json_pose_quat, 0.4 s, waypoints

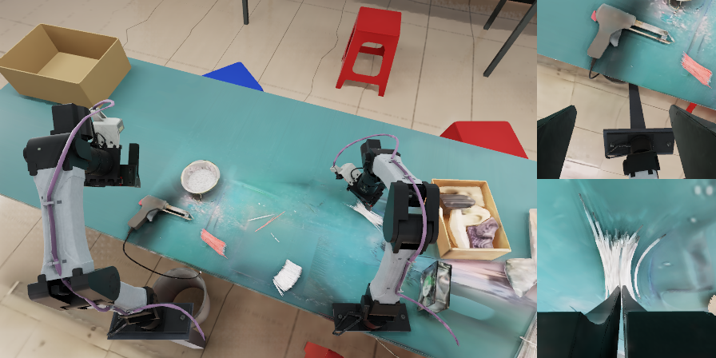R 336 -352 34, 1 1 -100, 72 -70 0, 1. L 274 351 305, 46 -1 -89, -2 -100 0, 87. Camera -135 -22 978, 53 0 -85, 0 -100 0
{"right": {"position": [0.336, -0.352, 0.034], "rotation": [0.002, -0.921, -0.390, -0.004], "gripper": 0.001}, "left": {"position": [0.274, 0.351, 0.305], "rotation": [0.005, 0.971, -0.010, 0.237], "gripper": 0.087}}

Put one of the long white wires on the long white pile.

{"right": {"position": [0.334, -0.354, 0.028], "rotation": [0.002, -0.921, -0.390, 0.008], "gripper": 0.000}}
